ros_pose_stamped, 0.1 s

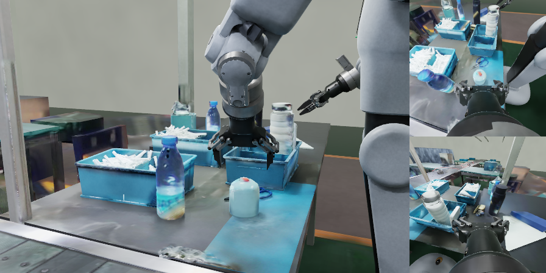R 299 -349 170, 79 19 -58, 25 -97 3, 102. L 299 274 126, 14 -56 -82, -97 -24 -1, 99. Camera 52 1022 352, 41 -89 -20, -91 -41 0
right_pose: {position: {x: 0.2994, y: -0.3491, z: 0.1705}, orientation: {x: -0.880, y: -0.121, z: -0.457, w: 0.046}}
right_gripper: {position: 0.1018}
left_pose: {position: {x: 0.2987, y: 0.2743, z: 0.1255}, orientation: {x: 0.751, y: -0.588, z: 0.239, w: 0.183}}
left_gripper: {position: 0.0990}

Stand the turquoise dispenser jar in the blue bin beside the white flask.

left_pose: {position: {x: 0.3034, y: 0.2585, z: 0.1017}, orientation: {x: 0.751, y: -0.587, z: 0.239, w: 0.184}}
left_gripper: {position: 0.0926}
